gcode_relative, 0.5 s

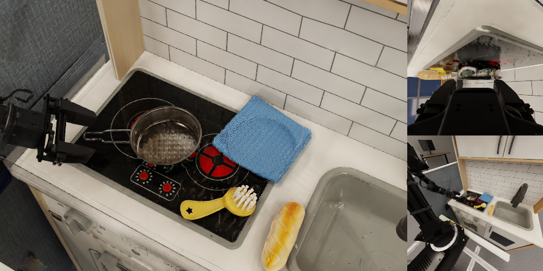R 253 155 53, 50 -69 -51, 81 59 0, 49. Camera 15 -166 598, 48 29 -83, 51 -86 0

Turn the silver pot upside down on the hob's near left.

G91 G1 X8.9 Y-3.6 Z-10.3 A-0.7 B-0.4 C-1.0 S49.8
